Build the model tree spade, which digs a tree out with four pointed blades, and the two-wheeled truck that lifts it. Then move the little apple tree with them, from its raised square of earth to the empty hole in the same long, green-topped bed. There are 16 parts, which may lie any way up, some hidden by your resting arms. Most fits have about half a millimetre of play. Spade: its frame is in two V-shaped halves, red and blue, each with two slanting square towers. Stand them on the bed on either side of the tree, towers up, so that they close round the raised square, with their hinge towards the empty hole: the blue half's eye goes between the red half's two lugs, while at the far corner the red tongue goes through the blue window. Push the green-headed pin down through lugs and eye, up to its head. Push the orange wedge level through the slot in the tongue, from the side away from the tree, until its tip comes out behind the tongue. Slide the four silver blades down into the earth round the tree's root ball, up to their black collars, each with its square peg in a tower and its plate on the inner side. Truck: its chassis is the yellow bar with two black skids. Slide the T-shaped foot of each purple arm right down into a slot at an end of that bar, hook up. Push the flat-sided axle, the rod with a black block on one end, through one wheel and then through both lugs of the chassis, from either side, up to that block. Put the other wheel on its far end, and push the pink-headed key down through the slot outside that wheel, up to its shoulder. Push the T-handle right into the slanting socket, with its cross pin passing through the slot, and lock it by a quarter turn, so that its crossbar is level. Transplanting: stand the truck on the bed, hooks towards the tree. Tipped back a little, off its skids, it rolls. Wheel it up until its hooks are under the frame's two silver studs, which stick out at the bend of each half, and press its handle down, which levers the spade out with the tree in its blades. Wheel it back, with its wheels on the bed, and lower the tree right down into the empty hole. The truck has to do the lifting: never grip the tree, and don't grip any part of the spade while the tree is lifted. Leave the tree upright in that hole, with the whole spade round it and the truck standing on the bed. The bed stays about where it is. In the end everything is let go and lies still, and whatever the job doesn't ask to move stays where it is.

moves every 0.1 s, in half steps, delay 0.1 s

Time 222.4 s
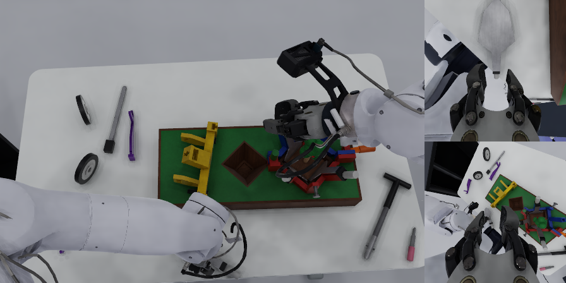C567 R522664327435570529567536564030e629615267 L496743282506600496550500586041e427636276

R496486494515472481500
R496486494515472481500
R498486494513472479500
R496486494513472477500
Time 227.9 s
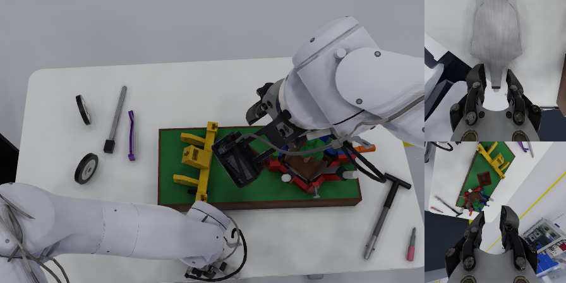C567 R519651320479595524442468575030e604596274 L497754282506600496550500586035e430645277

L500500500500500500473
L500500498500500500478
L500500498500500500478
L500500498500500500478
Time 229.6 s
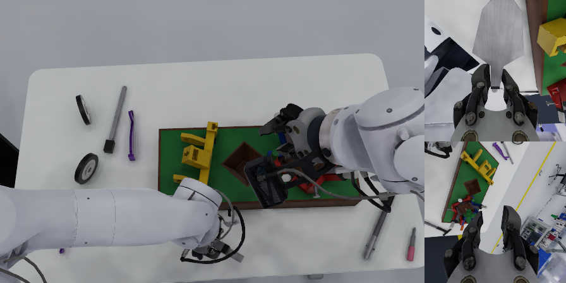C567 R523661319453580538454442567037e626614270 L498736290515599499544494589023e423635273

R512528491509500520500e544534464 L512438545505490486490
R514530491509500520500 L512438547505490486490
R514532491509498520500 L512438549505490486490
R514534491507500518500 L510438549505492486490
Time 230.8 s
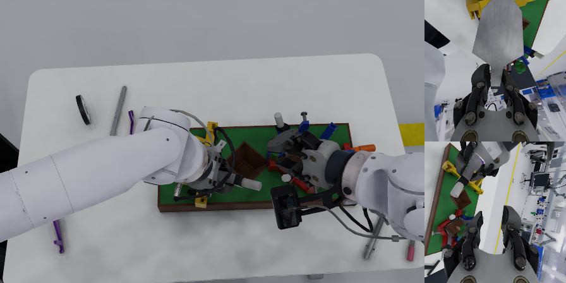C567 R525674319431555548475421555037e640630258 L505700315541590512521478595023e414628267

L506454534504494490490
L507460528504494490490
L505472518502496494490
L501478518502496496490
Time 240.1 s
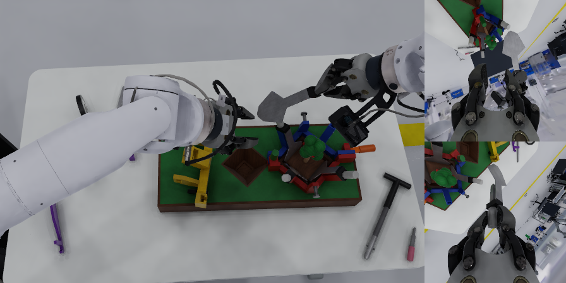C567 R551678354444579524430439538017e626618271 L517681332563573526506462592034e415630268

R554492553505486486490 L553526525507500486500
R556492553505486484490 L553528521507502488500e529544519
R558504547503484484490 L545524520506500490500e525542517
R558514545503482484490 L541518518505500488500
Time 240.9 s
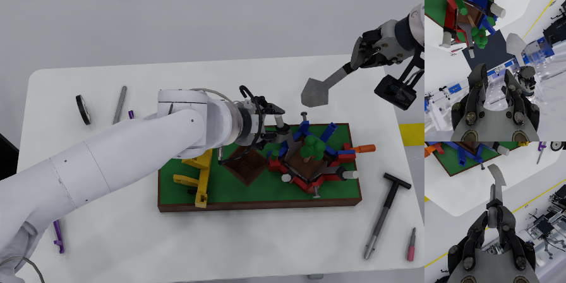C567 R570682368456589513413454516017e610618282 L532688338572563531501455589034e423640274

R516554493491488488490e461516520
R515560487491482486490e455522522
R517562487491484484490
R512550491493488488490
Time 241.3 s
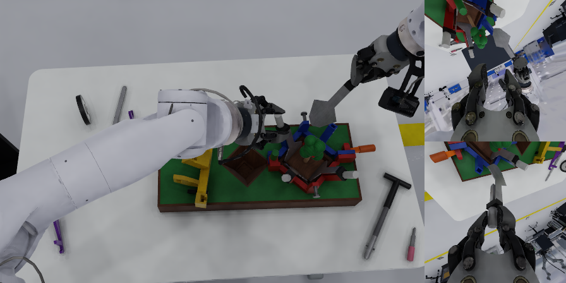C567 R573693366463593502407463507017e602623286 L532688338572563531501455589034e423640274

R508542494494490492490
R508538494496492494490
R506532496496492494490
R506522496496494494490
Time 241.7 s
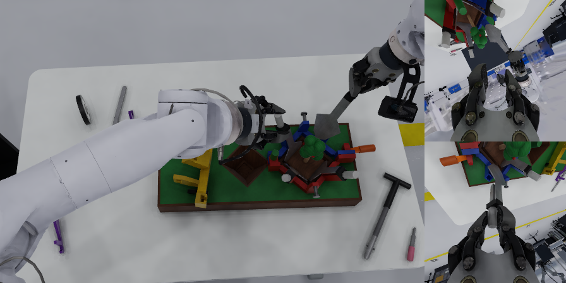C567 R575701364468595496405468501017e598628288 L532688339572562531501455589034e423641274

R502518498
R500516496
R498516496
R500516496500498498490
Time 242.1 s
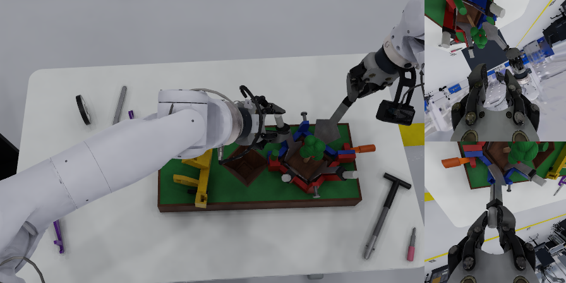C567 R574705363470595494405470500017e596630289 L532688339572562531501455589034e423641274

R502514496
R500512496
R502506498e490498502
Re488498503
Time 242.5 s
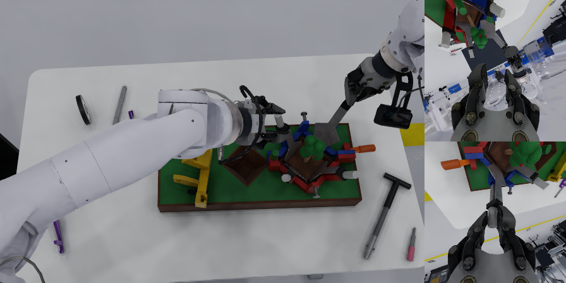C567 R574707363470595494405470499017e597630289 L532688339572562531501455589034e423641274

R506500500
hold
hold
hold
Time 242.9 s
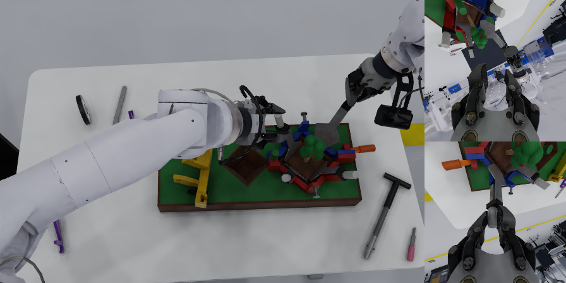C567 R575708363471595494404471499017e596630289 L532688339572562531501455589034e423641274

hold
R498504498
R496508496
R498508496
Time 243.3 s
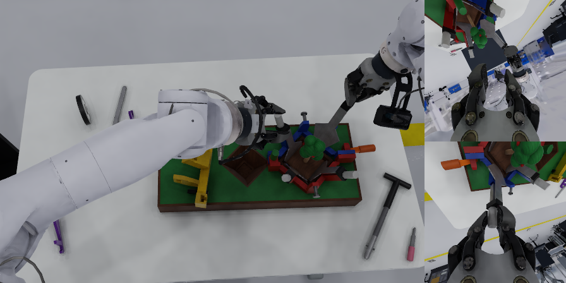C567 R574708362471595494404471499017e596629289 L532688339572562531501455589034e423641274

R500508496
R500508496
R500508496
R500506496
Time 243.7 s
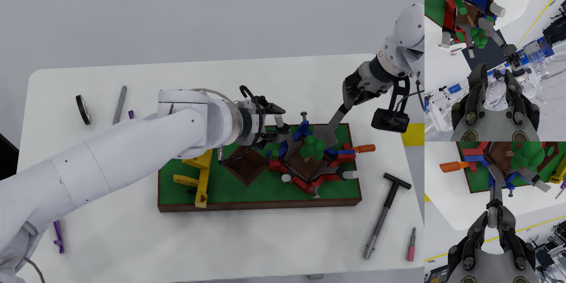C567 R574710362471595494404471499017e597629289 L532688339572562531501455589034e423641274

R498508496
R498510496
R498512494
R498514494
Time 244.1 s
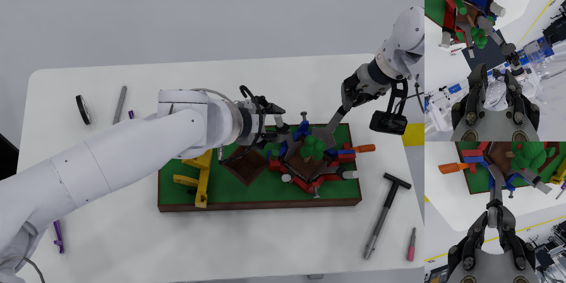C567 R573711361471595494404471499017e597629289 L532688339572562531501455589034e423641274

R498514494
R496514494
R498514494
R498514494
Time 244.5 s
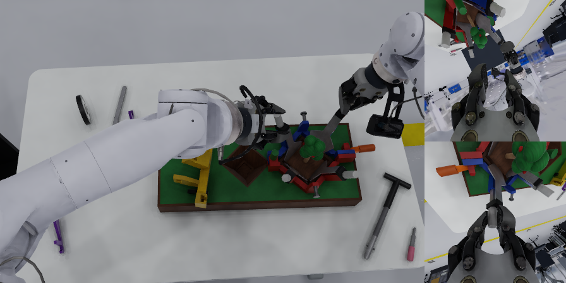C567 R572713360471596494404471499017e598629289 L532688339572562531501455589034e423641274

R496516494e492500502
R498514494e492500502
R498512494
R496512496
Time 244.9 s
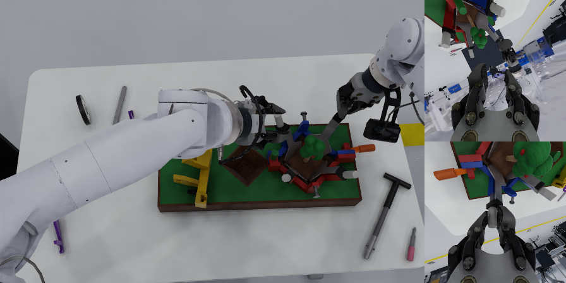C567 R572716359471595494404471499017e597629289 L532688339572562531501455589034e423641274

R498512496
R498514494
R496514492
R498514494
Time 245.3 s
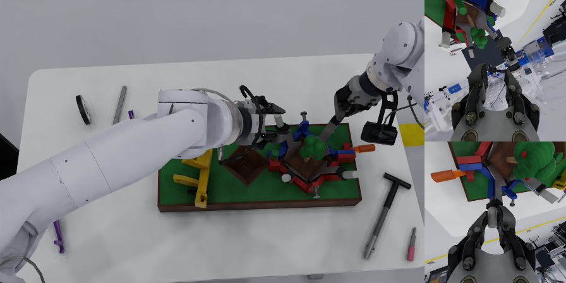C567 R571718359471595494404471499017e597629289 L532688339572562531501455589034e423641274

R498514494
R498514494
R498512494
R498512494
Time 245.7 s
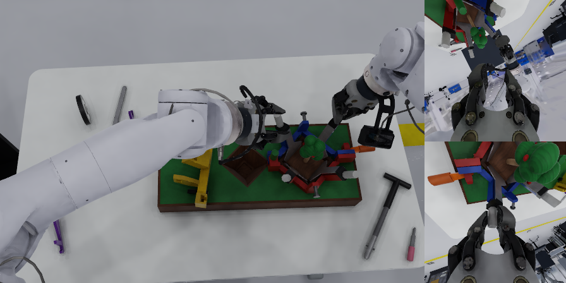C567 R570721358471595494404471499017e598630289 L532688339572562531501455589034e423641274

R498512494
R498512494
R498512494
R498510494
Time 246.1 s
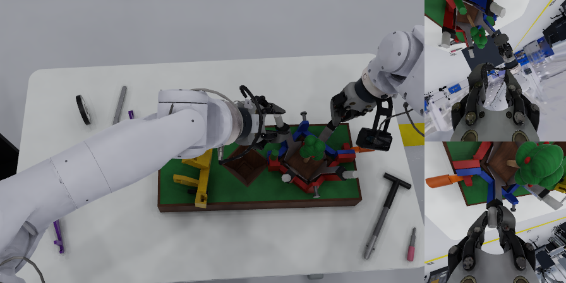C567 R570722357471595494404471499017e598630289 L532688339572562531501455589034e423641274

R500500500
hold
hold
hold
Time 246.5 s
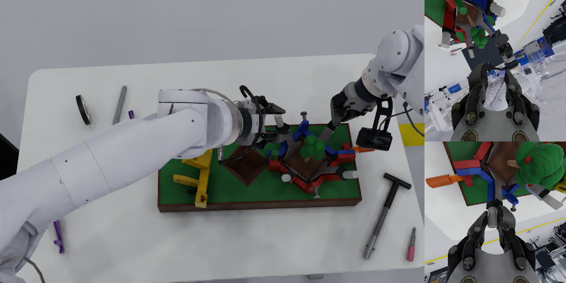C567 R570722358471596494404471499017e597630289 L532688339572562531501455589034e423641274

hold
R500502500502500500514
R500502500502500500514
R500500498500500500512
hold
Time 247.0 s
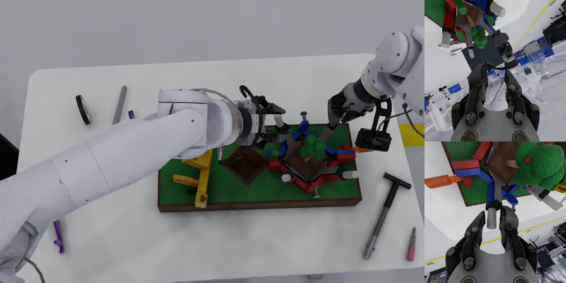C567 R569722357471595494404471499029e598630289 L532688339572562531501455589034e423641274

hold
hold
hold
hold
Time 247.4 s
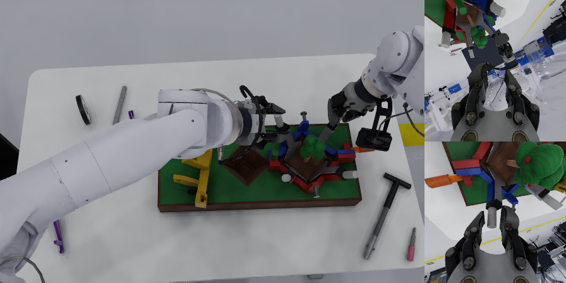C567 R569722357471595495404471499030e598630289 L532688339572562531501455589034e423640274

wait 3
R504488500 L492504496502506504512
R508478502 L486510491504514508512
R512460503 L475518489505520514507
R516450503 L469524486507526518500
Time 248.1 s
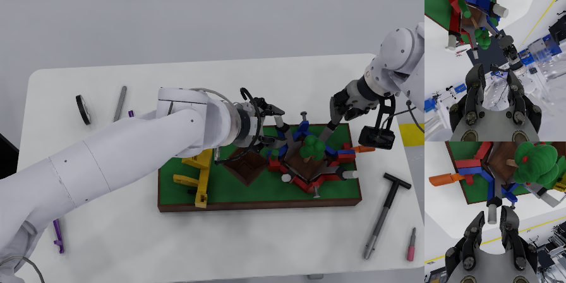C567 R571719358471595494404471499030e599628288 L531690337571565527510453588045e423640274

R508446496502500504500 L467526484507528520500
R499452488504500506500 L465526484507528520500
R478468467507498514500 L469522484507526518500
R458480452511496521500 L473520487505522516500
